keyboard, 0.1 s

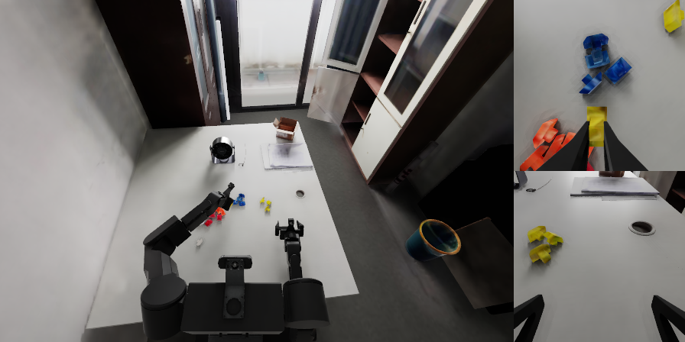R 178 1097 537, -1 36 93, 100 -2 2, 99. L -144 1072 645, 29 87 39, 82 -1 -57, 13. Camera 1158, 1 77 63, 100 -1 0

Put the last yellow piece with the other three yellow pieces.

L> d15 s1 e1 l1 x5
